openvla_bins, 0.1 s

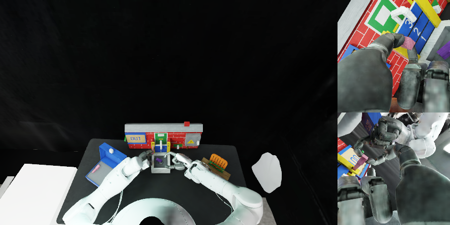R -15 319 1090, -94 28 20, 8 75 -66, 52, tips -58 -60 201, -55 -124 201, -26 -72 102, -8 -80 92, 10 -88 83. L -111 270 1146, 74 -43 51, -7 71 70, 13, tips -41 86 189, -42 108 190, -23 77 100, -6 82 91, 13 89 80. Camera 1183, 3 -68 -73

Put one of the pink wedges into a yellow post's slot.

128 128 128 128 128 128 145 128 128 128 128 127 128 128 128 128 128 128 128 128 128 128 128 124 131 128 128 128 0 128 128 128 128 128 128 128 128 128 128 128 128 128 128 128
